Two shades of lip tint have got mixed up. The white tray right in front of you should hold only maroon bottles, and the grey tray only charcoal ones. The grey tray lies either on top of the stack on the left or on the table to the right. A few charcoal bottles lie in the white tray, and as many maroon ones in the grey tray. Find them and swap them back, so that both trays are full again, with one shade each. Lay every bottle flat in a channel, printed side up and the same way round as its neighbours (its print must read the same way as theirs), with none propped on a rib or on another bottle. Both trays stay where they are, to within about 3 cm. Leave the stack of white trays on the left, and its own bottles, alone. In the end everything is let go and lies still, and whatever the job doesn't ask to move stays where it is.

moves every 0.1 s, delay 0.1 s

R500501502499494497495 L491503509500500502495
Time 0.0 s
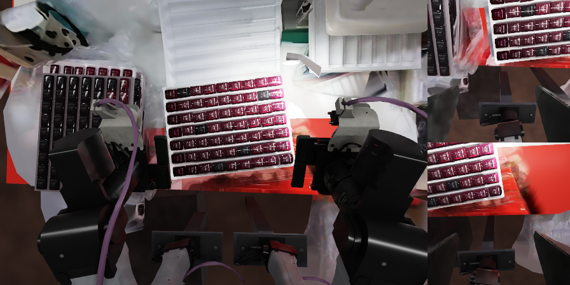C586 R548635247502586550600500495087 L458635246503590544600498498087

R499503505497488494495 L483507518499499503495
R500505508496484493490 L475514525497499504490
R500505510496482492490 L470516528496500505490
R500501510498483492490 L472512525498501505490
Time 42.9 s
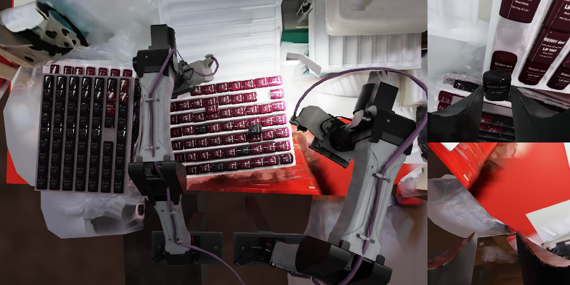C586 R571679251490599494552510585046 L457698300501600505530504405030

R456502524501490504500 L480457493510482498500
R456500524502490504500 L480457492510482498500
R456499525503490503500 L480459492510482498500
R455499524504490503500 L480461491509482498500
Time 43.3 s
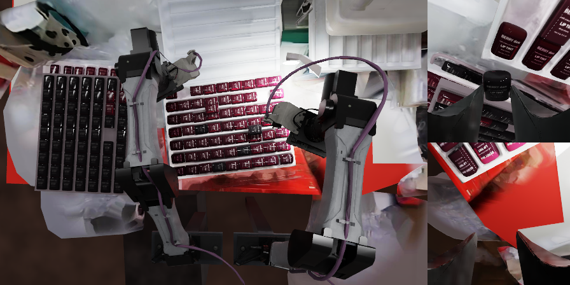C586 R558682256489599490539514591046 L449697298502600507545505411030

R455499524504490503500 L481461491509482498500
R455499524504490504500 L481461491509482498500
R454499523504491504500 L482461490509482499500
R453499522504491504500 L482461490510481499500
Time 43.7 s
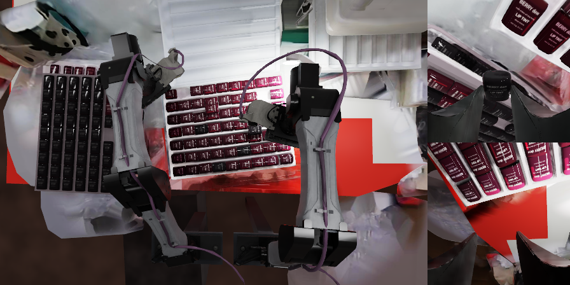C586 R545683261488599488527515595046 L441696294503600508560505420030

R452499521504491504500 L482462490510482499500
R451500521505491504500 L483462489509482499500
R451500520505491504500 L482463488509482499500
R451500519505491505500 L483464489509482499500
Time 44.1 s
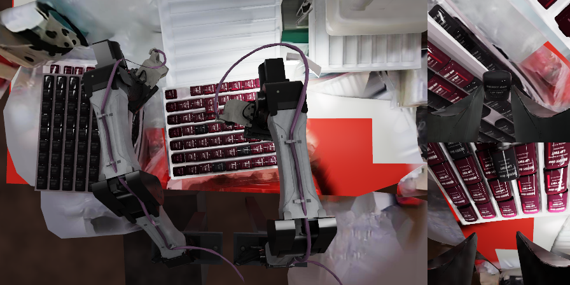C586 R531685265489598487515515598046 L433696290503599511573505431030

R451500520505492505500 L484464488509482499500
R450501520506492505500 L484464488509481499500
R450501520506492505500 L485464488508482499500
R450501520506492506500 L485464488508482500500
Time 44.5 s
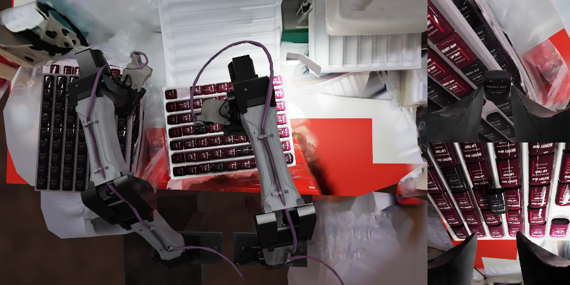C586 R517687269488599488504513599046 L425696285504599512583504445030

R450501522507493506500 L485465488509482500500
R451502522507494506500 L485465487509482500500
R453502525508495506500 L485465487509481500500
R454502529509496507500 L485466486508481500500
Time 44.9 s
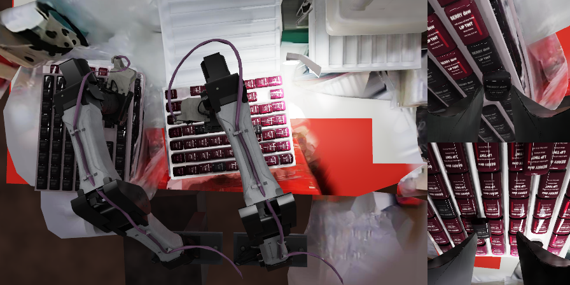C586 R504690275486599491494508600046 L419696280504599514591502460030

R458501530510496507500 L486467487508482500500
R464508524507498506500 L484468484508480500500
R469513517504499505500 L483469483509479500500
R476511510502500504500 L488468487508483501500
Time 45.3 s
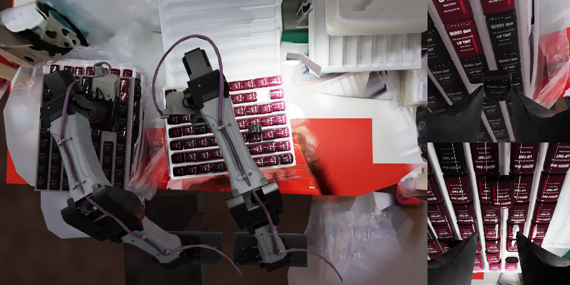C586 R494694283483599498490500600046 L412697274504599516597500477030

R481508506501500504500 L492472492507487502500
R483503505502500504500 L496476497506491502500
R483501504502500504500 L498479497505493502500
R484503502501500503500 L497479497505494502500
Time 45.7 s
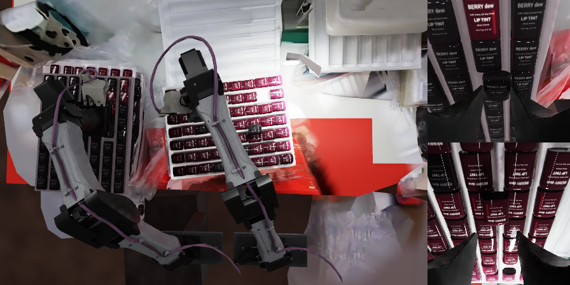C586 R492698284483599498490501600046 L408699271503599517599499488030

R485504501500500503500 L497480497505495502500
R486502501500500503500 L498480499505496503500
R487500501501500503500 L499481500504497503500
R487497502501499503500 L500483500504498503500
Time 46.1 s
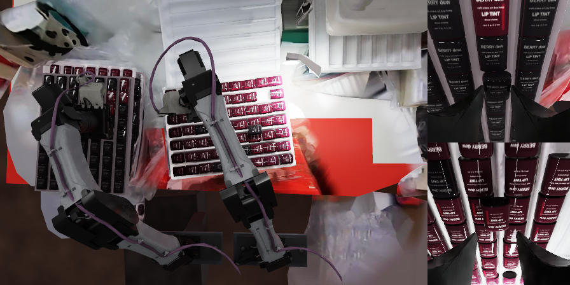C586 R491700284483599497491501600046 L407700269503598517600498491030

R487497502501499503500 L499485499503498503500
R488497502502499504500 L499485499503498502500
R490497501501500503500 L499484499503498502500
R493497501 L499484499503498503500
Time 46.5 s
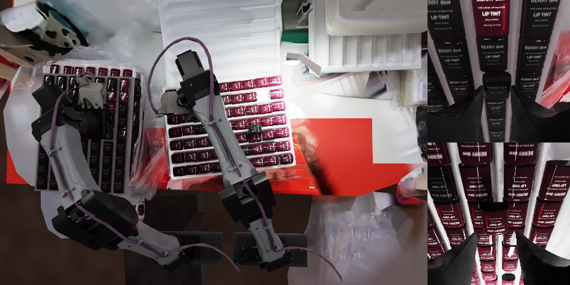C586 R489700284482598497490501599046 L407701269503598518600498491030

R497497501 L500484499503498503500
R499497501 L501484499503499503500
L501483499502499503500
L500483500502499503500
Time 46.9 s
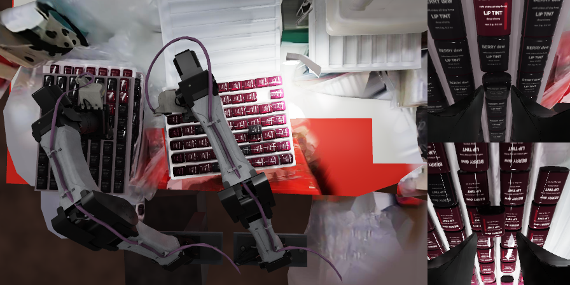C586 R488699284480598498490500600046 L407701269503598518600498492030

L500483501502499503500
L500484501502499502500
L500488501
L500494501
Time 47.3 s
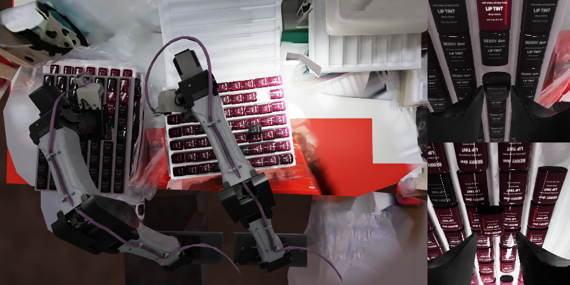C586 R488699285480598499490499600046 L406698269502598520600500492030

L499498502
L499499502
L499499502
L499499502
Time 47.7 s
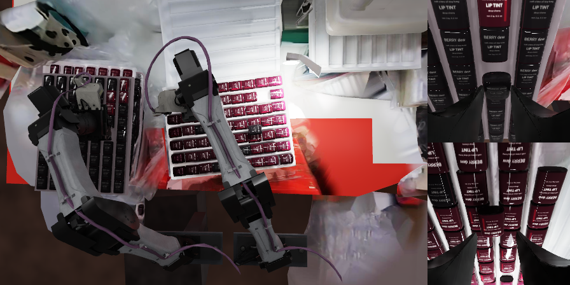C586 R488699285480598499490499600046 L407697268501598519600500493030

L499499502
L499499502
L499499502
L499499502
L499499502
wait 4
R500504498 L504491503496500501500
R500506496498500499500 L508483505493500502500
